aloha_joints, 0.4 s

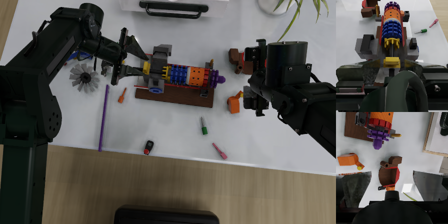R joints 11 109 65 -10 2 89, 460 -168 211, 55 11 -83, 82 14 56, 69. L joints -1 162 132 -60 52 -89, 501 105 126, -6 -79 -62, -100 5 3, 49. Camera 207 12 773, 24 2 -97, 7 -100 0
[-0.026, 2.831, 2.302, -1.041, 0.912, -1.557, 0.58, 0.187, 1.903, 1.142, -0.169, 0.030, 1.562, 0.82]

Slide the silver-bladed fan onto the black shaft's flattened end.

[0.035, 2.794, 2.323, -1.142, 0.915, -1.395, 0.60, 0.187, 1.903, 1.142, -0.169, 0.030, 1.562, 0.83]
